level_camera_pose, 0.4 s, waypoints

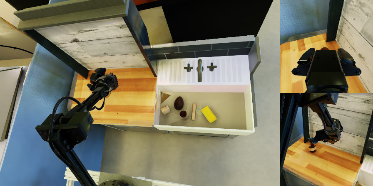R -384 607 289, -77 50 39, 44 -2 90, 56. Camera 792, -29 91 31, 95 30 0
R404652322423550539544498590056

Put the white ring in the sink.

R401667323423550539544498590056
